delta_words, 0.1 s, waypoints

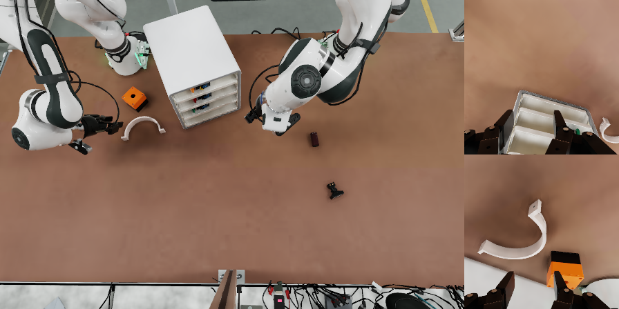R -503 919 472, 33 78 53, -87 4 48, 52. L 60 778 428, -25 93 28, -75 0 -67, 51. Camera 1049, -2 94 33, 100 2 0

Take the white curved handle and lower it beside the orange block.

R left 8 down 6 away 1 tipaway 2 tipleft 3 open 1 L down 1 near 1 tipaway 0 open 1
